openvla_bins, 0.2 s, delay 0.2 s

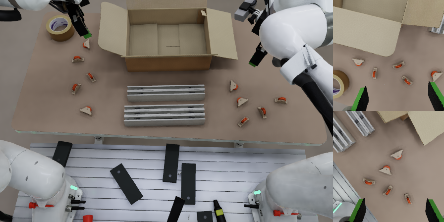R 290 -179 910, -7 33 94, 55 -78 31, 88. L -266 -275 941, 13 34 93, 36 86 -36, 87. Camera 1026, 0 -43 -90

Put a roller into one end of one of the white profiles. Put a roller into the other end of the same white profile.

135 139 135 121 127 115 255 123 136 136 125 134 142 255
